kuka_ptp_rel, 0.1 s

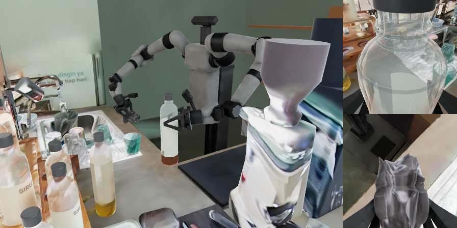R joints -40 63 -54 -92 1 -33 -73, 362 -198 95, -29 46 -84, 78 62 8, 45. L joints -42 92 -72 -103 73 -39 -34, 431 309 248, 74 -66 -17, -66 -75 0, 65. Camera 947 1093 618, -53 -78 -34, -83 56 0

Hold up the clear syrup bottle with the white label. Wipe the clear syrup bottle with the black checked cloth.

R: PTP_REL {A1 0.22, A2 0.20, A3 -1.29, A4 -2.91, A5 2.94, A6 3.52, A7 3.62}
R: GRIP(0.0)
L: PTP_REL {A1 -0.10, A2 0.60, A3 -0.36, A4 -0.40, A5 0.20, A6 -0.14, A7 0.17}
L: GRIP(24.3)
